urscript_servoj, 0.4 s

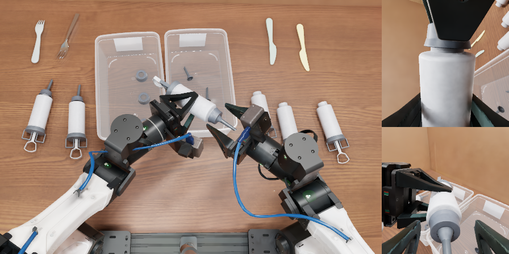R joints 26 47 25 13 -24 -5, 257 -57 254, 65 74 -14, 75 -66 2, 60. L joints -32 70 28 35 18 78, 299 1 238, 64 -76 -11, -25 -7 -97, 43. Camera 22 35 892, 32 -4 -95, -1 -100 4
servoj([0.4513, 0.8164, 0.4332, 0.2256, -0.4144, -0.0912]) # right
rq_move(93) # right
servoj([-0.5520, 1.2204, 0.4959, 0.6087, 0.3090, 1.3646]) # left
rq_move(137) # left

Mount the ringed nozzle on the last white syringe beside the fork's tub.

servoj([0.2693, 0.5934, 0.3829, 0.0114, -0.5914, -0.1226]) # right
rq_move(92) # right
servoj([-0.4952, 1.2327, 0.4949, 0.6425, 0.3723, 1.2454]) # left
rq_move(156) # left
